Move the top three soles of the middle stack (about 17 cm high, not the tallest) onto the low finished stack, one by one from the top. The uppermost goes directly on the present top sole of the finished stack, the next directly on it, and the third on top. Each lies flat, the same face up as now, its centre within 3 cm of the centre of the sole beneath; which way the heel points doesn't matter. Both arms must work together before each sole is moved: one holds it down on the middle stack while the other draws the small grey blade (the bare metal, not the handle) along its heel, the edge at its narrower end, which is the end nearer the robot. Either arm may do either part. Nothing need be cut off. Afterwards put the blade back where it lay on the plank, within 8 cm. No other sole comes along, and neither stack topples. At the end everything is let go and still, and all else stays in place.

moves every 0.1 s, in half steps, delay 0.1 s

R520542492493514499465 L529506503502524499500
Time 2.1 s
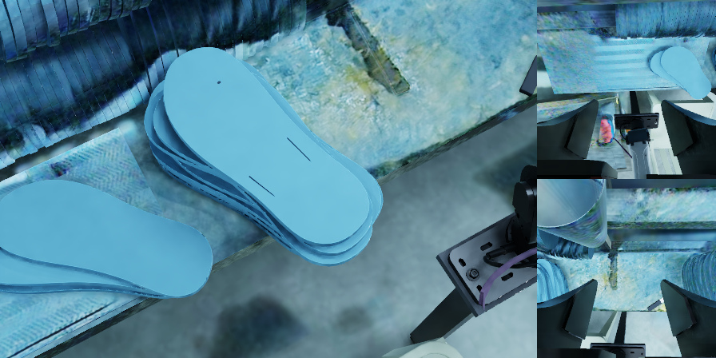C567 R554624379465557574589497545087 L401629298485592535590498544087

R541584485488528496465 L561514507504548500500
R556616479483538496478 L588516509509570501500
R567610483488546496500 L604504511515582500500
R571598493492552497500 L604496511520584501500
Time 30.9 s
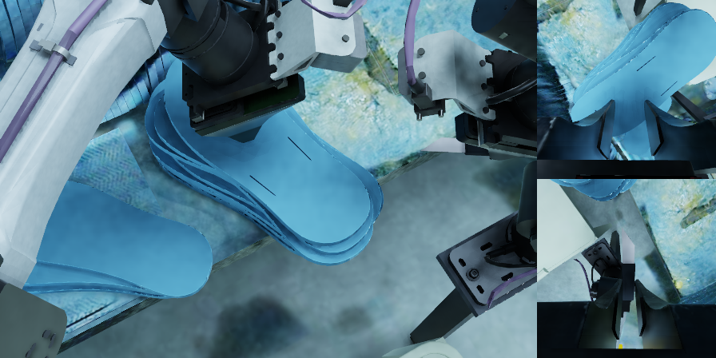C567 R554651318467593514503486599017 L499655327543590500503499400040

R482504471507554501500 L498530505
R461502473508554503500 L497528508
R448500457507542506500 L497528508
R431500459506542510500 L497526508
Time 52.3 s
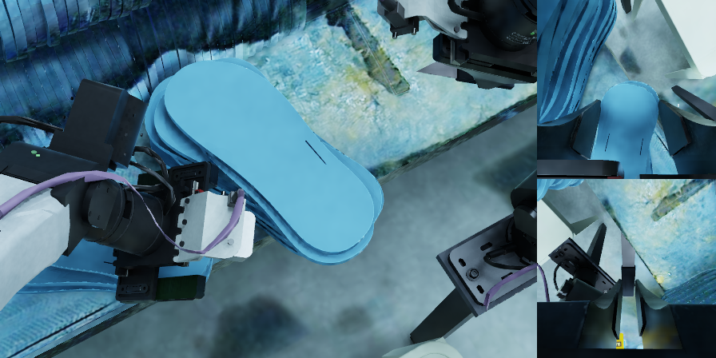C567 R554654341476595518509484598017 L483689305554584503490509401079

hold
hold
L500500496
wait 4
L501498497500500500514
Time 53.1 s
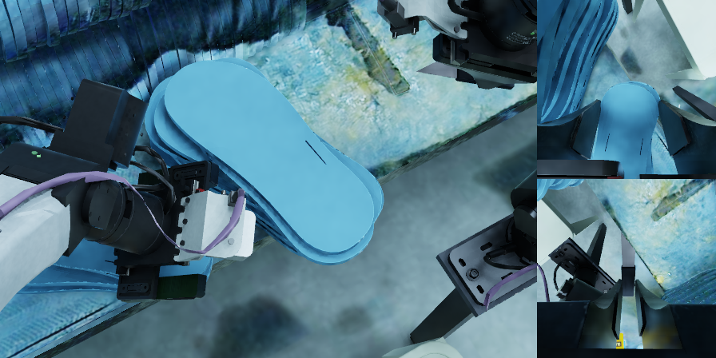C567 R554654341476595518509484598017 L483689305554584503490510401079

L501498497500500500508
L499498498500500500507
hold
hold
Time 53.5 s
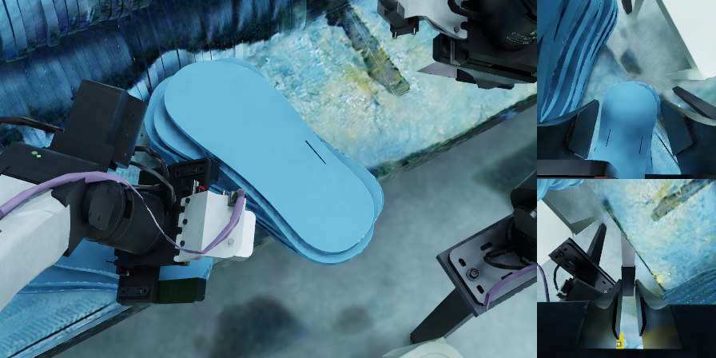C567 R554654341476595518509484598017 L483689305554584503490510401085

hold
L499482498
L498466496
L495432487
L490398480504502500500
L489362489507506501500
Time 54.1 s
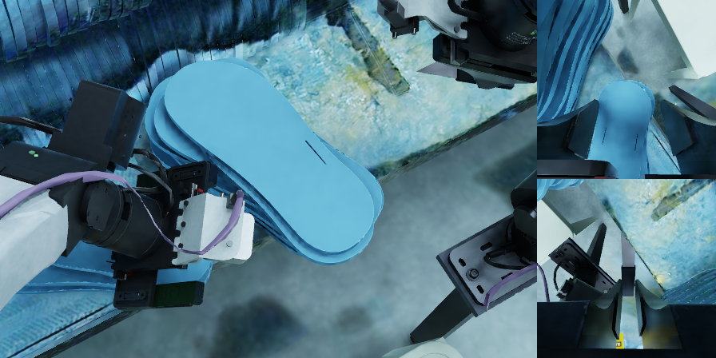C567 R554654341476595518509484598017 L482687303554584501490508401085

L488350492509512505500
L484358502505518511500
L476370505504524516500
L467384516502526521500
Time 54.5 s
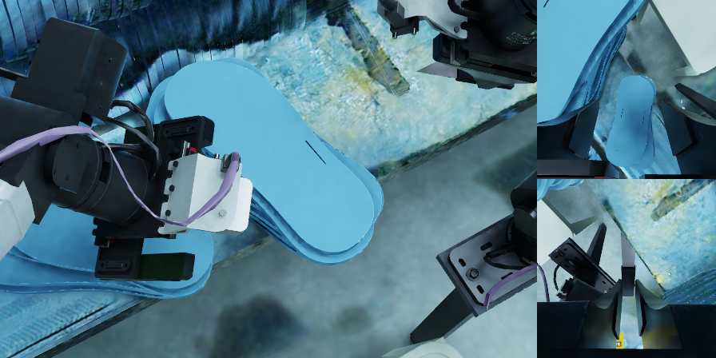C567 R554654341476595518509484598017 L483663306555583505485516402085

L459402526499528524500
L460444512495522524500
L465478493493514520500
L470504475492510516500
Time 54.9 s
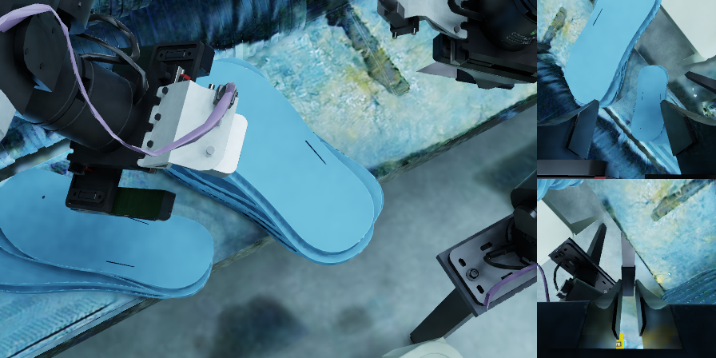C567 R554654341476595518509484598017 L481647312551586503474519405085

L474504485495506513500
L479502496500504511500
L481500501502502510500
L484498504501502508500
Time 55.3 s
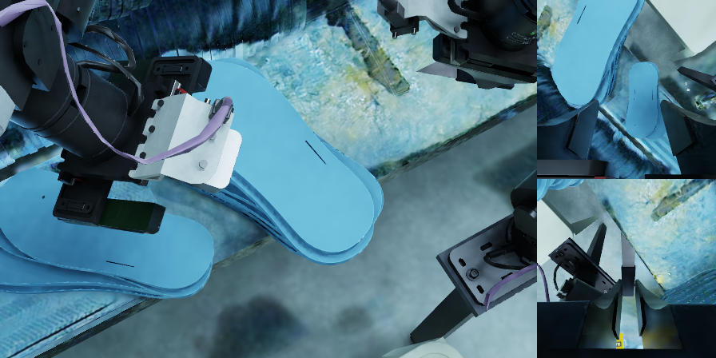C567 R554654341476595518509484598017 L479648309548588498471514405085

L492498506
L495500504
hold
hold
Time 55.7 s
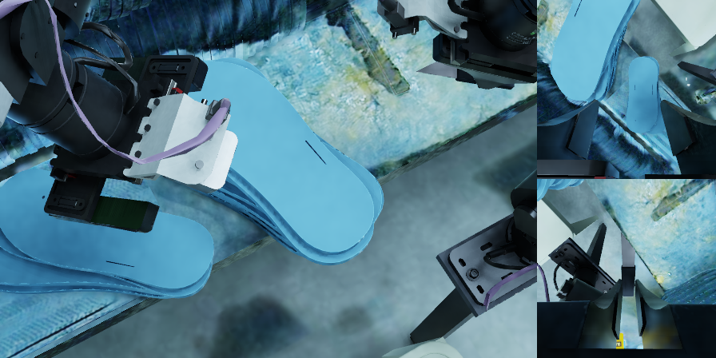C567 R554654341476595518509484598017 L477647310546589498470514406085

hold
hold
R489500472499510498500 L501500502499498498460
R475500445498518496500 L501500502499498498460
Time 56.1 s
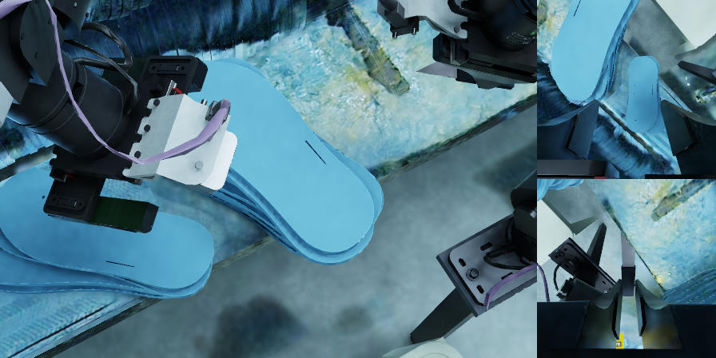C567 R554654341476595518509484598017 L477648310545589498470514406079

R469500424498528496500 L503500501499498498468
R482500440501536497500 L503500501499500498493
R488500444500546496500
R487502441502548495500
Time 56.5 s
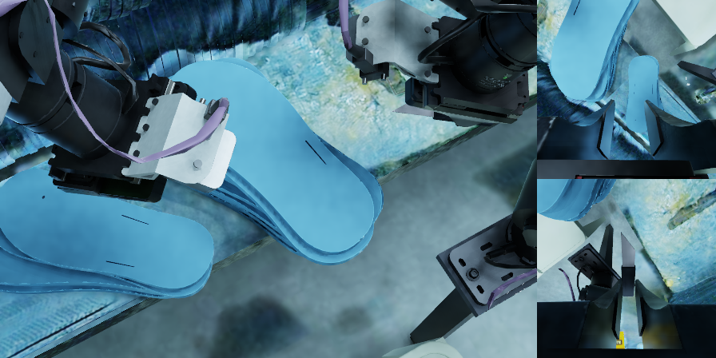C567 R547654330478596517509485598017 L477648310545589498470514406041

R477502429501548493500 L504498498
R484500450502544495500 L504498498
R483498453507538495500 L518502518497488499500
R484498446512528493500 L534508536496478500500
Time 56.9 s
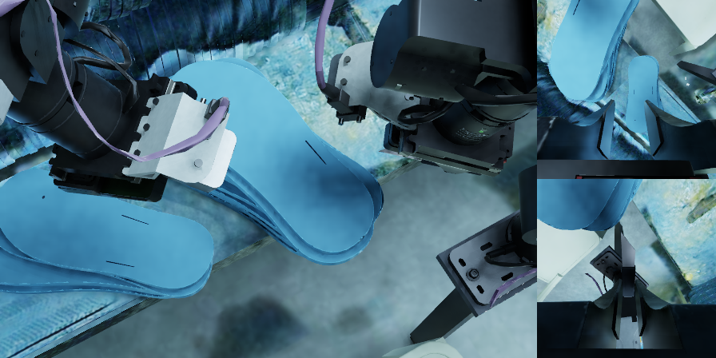C567 R544654319482597518517485597017 L477648310545589498470513406040

R485496437513518495500 L543510547494472500500
R483500438517514493500 L557514559494466500500
R485502441520512492500 L561514570494462502500
R490500459517510495500 L548510558497468503500
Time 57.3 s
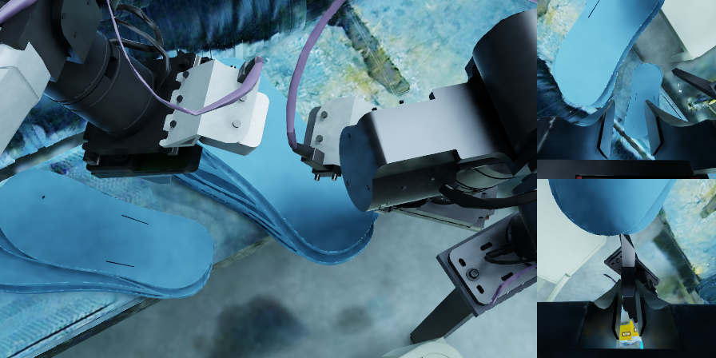C567 R540655306488597523519480596017 L483650315545589498481507402040

R479502470514524497500 L552512559497470503500
R467502477511538500500 L558512558495472504500
R468500485509534501500 L551510550497478503500
R465504484506536500500 L553520545497482503500
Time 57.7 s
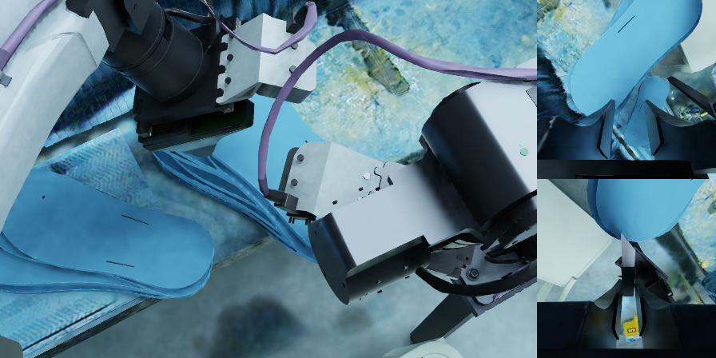C567 R535656298493596527526475593017 L492652323545589499494502400040

R464506487506538500500 L546524539497484503500
R470504491506532500500 L540516533499486503500
R485512500508524493500 L532526526501490502500
R497514508509516490500 L523532519501490502500
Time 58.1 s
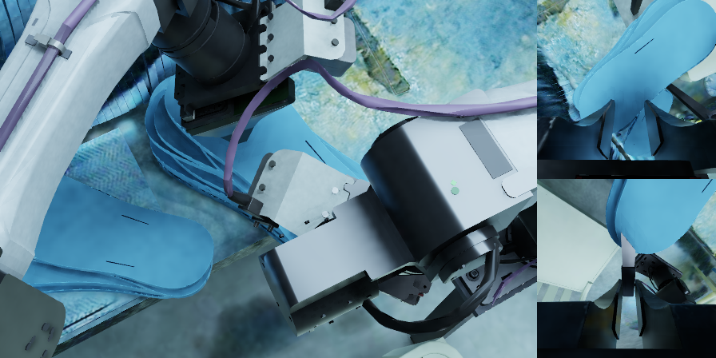C567 R529658294497596529538474589017 L498656327544590498499497400040

R499512509508512493500 L518528517503494501500
R502506510508508493500 L513538512502496504500
R505502511507508495500 L511540511
R505500511505506496500 L510542509
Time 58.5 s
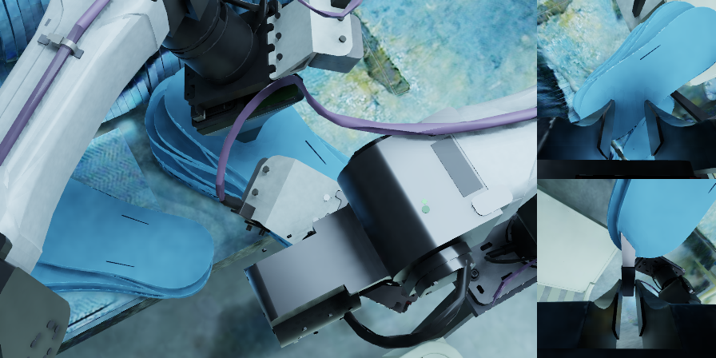C567 R528659294501595530541472587017 L500658329544590498502497400040

R505500511505506496500 L510534509
R505500511505504496500 L508530510
R505500513505504496500 L507528508505498502500
R505500511505504496500 L507532506
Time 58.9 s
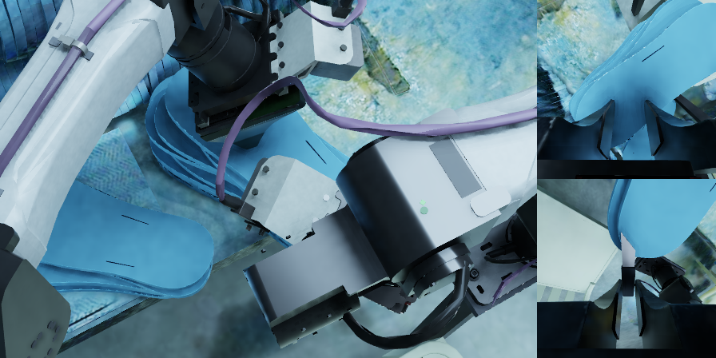C567 R528659294501595530541472587017 L500661329544590498502497400040

R505498511505504496500 L507536506
R506498508506502498500 L506534504
R503498507 L506534504
R502498504 L506534504
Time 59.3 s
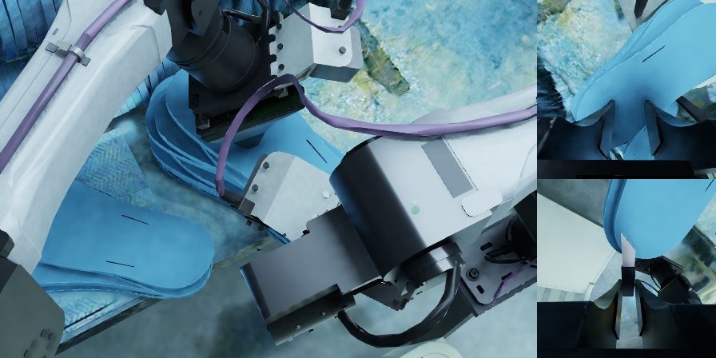C567 R528660295503595532542470585017 L501661329545589500503499400040

L504534505
L506534504
L505534502
L503534503
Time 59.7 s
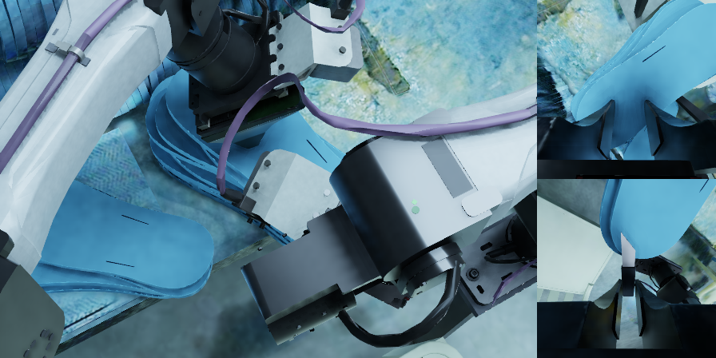C567 R529659295503594533543469585017 L501661329545589500503499400040

L505534502
L504534505
L504534505
L505534502
L505534502
L503534503
R517504504500490496500 L503534503
R532508509501478491500 L503534503
R538508515501468487500 L503534503
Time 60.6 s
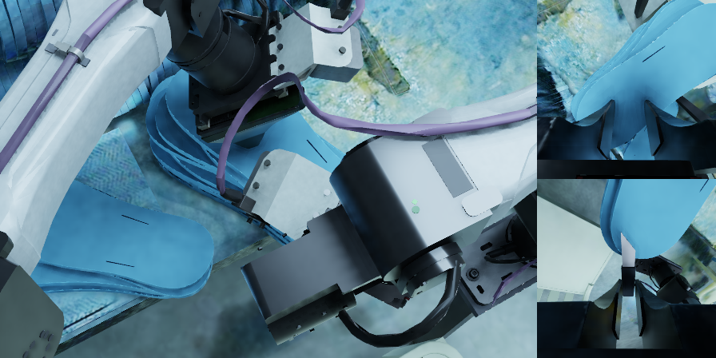C567 R529659295503594533542469585017 L501661329545589500503499400040

R545508520502458484500 L503534503
R542504524499454483500 L502534504
R541504526499450483500 L502534504
R541504531499448483500 L503534503
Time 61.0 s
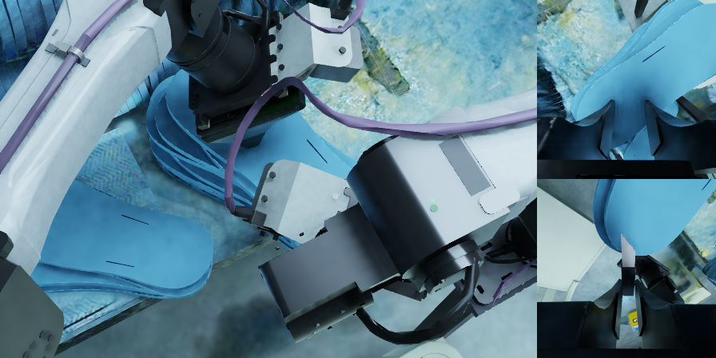C567 R533660298503594534528466590017 L501661329545589500503499400040

R540502535499448481500 L502534504
R539502542499448481500 L502534504
R539502549499450481500 L501534502
R536504550498450479500 L502534504
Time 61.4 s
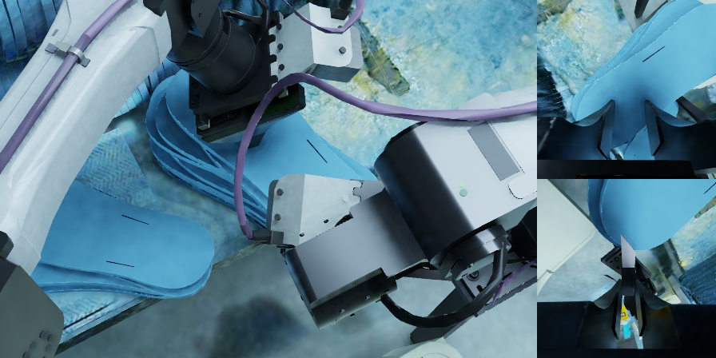C567 R537659302501594535505465594017 L501661329545589500503499400040

R530502548498450479500 L502534504
R522502543500448478500 L502534504
R519504540500448478500 L502534504
R517504541499448477500 L502534504
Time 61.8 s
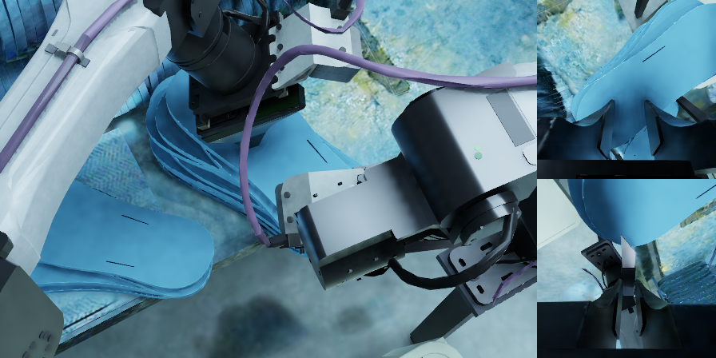C567 R539658308500594535484466593017 L501661329545589500503499400040

R515504541499450477500 L502534504
R511504543499450477500 L501534502
R509504544498450475500 L501534502
R527496545497464482500 L501534502
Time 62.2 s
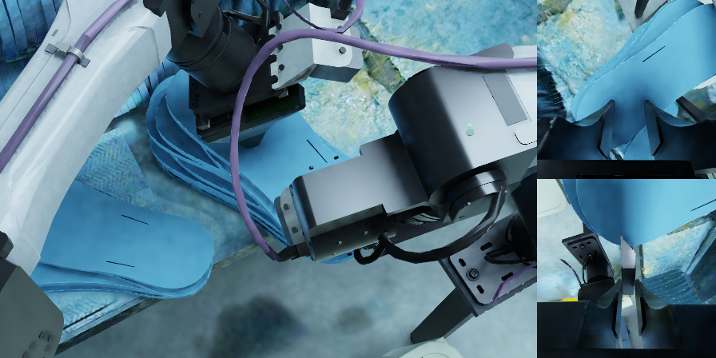C567 R539658314501594535463468587017 L501661329545589500503499400040

R545488546495476487500 L501534502
R562490557490492496500 L501534502498498505500
R570494566485502500500 L502534504498498505500
R569504563483504501500 L503534503
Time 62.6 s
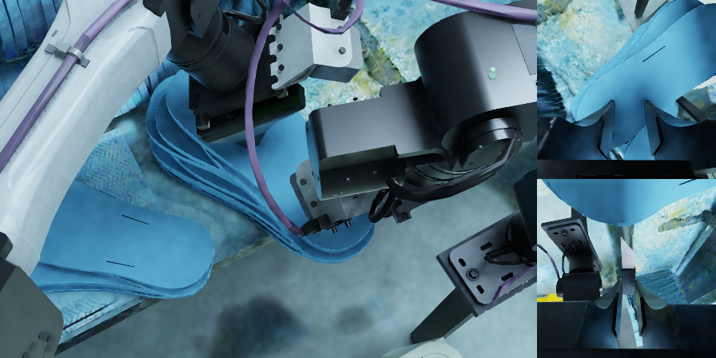C567 R544655323501594534458470586017 L501661329545589500503499400040

R563510559478504500500 L501518502
R556514553476500504500 L501502502498498505500
R549514551474500506500 L501490502498498505500
R530516531479490506500 L502488504
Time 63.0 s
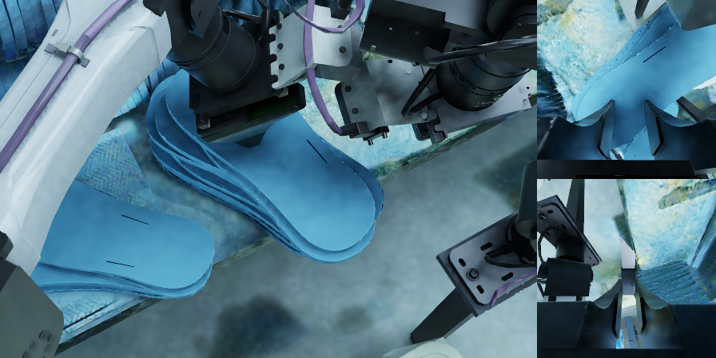C567 R555654335503596527473475593017 L501661330546589500503499400040

R515516522481486508500 L500486500
R508516519482484509500 L498490496
R509516522484490513500 L499494498
R503514523487492512500 L499498498
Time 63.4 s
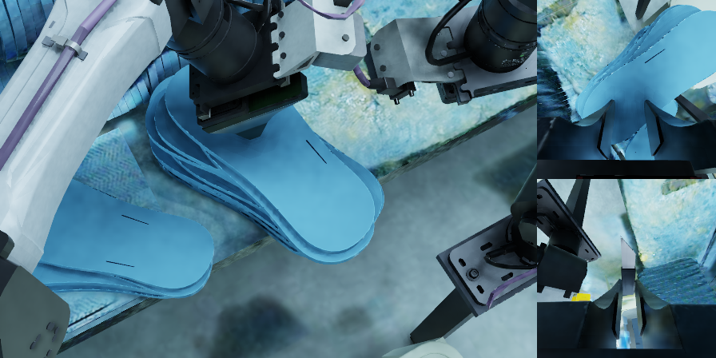C567 R560654340504598521476481595017 L501658330546589501503499400040

R494512518490488513500 L500500500
R489510515491488515500 L500500500
R488510518493490514500 L501500502
R486508519495492515500 L500500500
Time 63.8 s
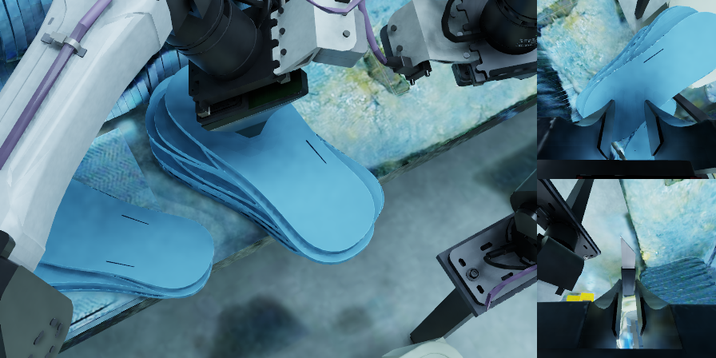C567 R565654344504599516479485597017 L501657330545589500503499400040

R484506519495492515500 L500500500
R484504519498494516500 L501500502
R481502517500494515500
R477502514502492514500 L501504502
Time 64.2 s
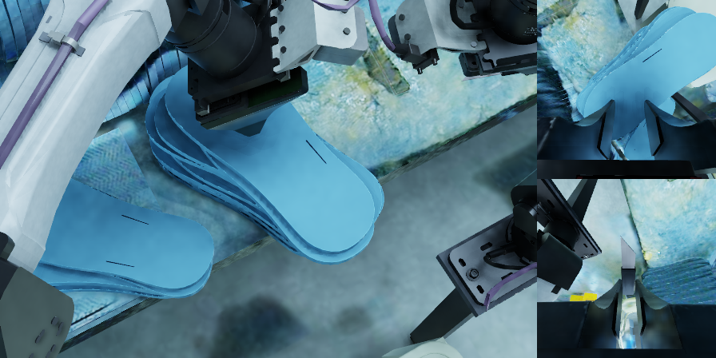C567 R566655345503599512480489597017 L501656330545589500503499400040

R475502512502492514500 L500506500
R477502512502492514500 L501506502
R477502512502492514500 L503506501
R477502512503492514500 L503504501
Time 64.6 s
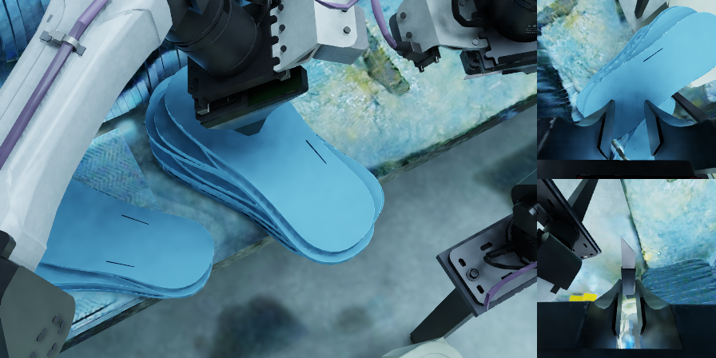C567 R566655346502599512479489597017 L501656330545589500503498400040

R479502511503494512500
R484500509504496509500
R490500506
R495500504
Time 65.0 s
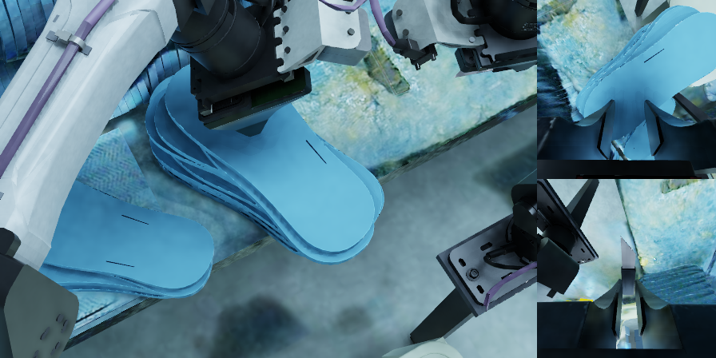C567 R564655347497599512477488597017 L501657330544590500504498400040

hold
hold
hold
hold
